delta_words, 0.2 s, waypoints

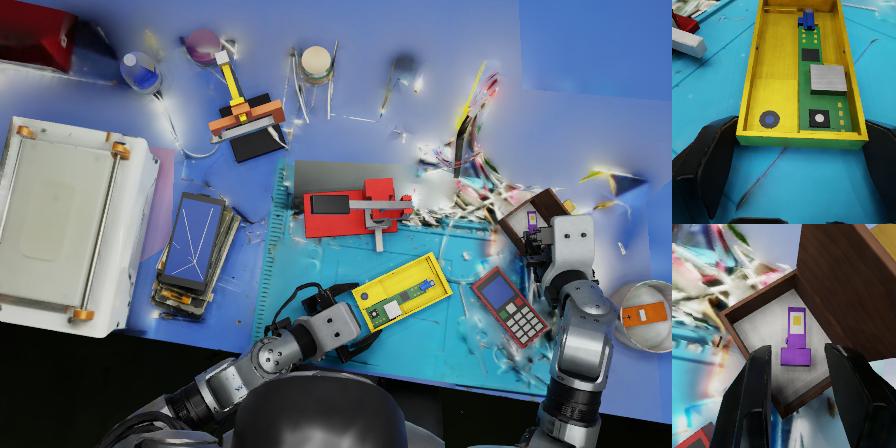R 297 828 97, -4 74 67, 100 1 5, 28. L 46 862 -7, 78 50 37, 44 -1 -90, 68. Camera 873, 1 99 14, 100 -1 0

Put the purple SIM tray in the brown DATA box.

R left 2 up 18 near 1 tipaway 0 close 1 L away 1 tipaway 0 close 16
